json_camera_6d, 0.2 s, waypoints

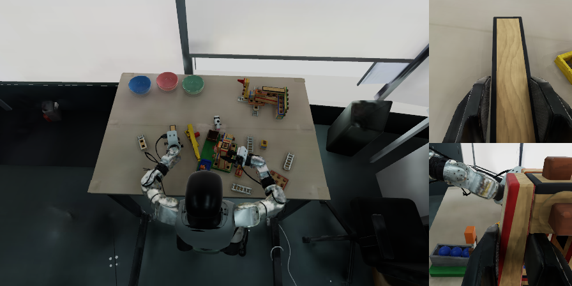R 40 56 1106, -97 -24 11, 26 -84 47, 20. L -217 -29 1263, -17 -53 83, 98 -14 11, 31. Camera 1139, 2 -48 -88
{"right": {"position": [0.040, 0.056, 1.106], "rotation": [0.019, -0.484, -0.875, 0.261, -0.842, 0.472], "gripper": 0.020}, "left": {"position": [-0.217, -0.029, 1.263], "rotation": [-0.063, -0.837, -0.544, 0.984, -0.143, 0.106], "gripper": 0.031}}

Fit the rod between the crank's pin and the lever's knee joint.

{"right": {"position": [0.039, 0.056, 1.106], "rotation": [0.018, -0.483, -0.875, 0.261, -0.843, 0.471], "gripper": 0.000}, "left": {"position": [-0.218, -0.030, 1.262], "rotation": [-0.078, -0.835, -0.544, 0.983, -0.157, 0.099], "gripper": 0.000}}
